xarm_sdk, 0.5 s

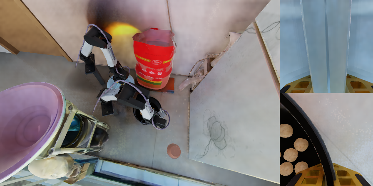R 277 -463 143, 34 2 -94, 13 -99 2, 5. L 161 -5 155, -2 1 -100, 63 -78 -2, 26. Camera 103 -595 1050, 17 41 -90, 88 -47 -5
right.set_servo_cartesian([277.2, -462.8, 143.2, 178.8, -19.8, 7.8])
right.set_gripper_position(41)
left.set_servo_cartesian([161.1, -4.7, 154.5, -179.1, 0.4, 39.1])
left.set_gripper_position(238)

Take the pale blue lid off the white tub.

right.set_servo_cartesian([286.7, -464.8, 214.8, 175.7, -20.8, 7.8])
right.set_gripper_position(0)
left.set_servo_cartesian([158.2, -3.8, 157.7, -179.0, 0.4, 38.6])
left.set_gripper_position(0)
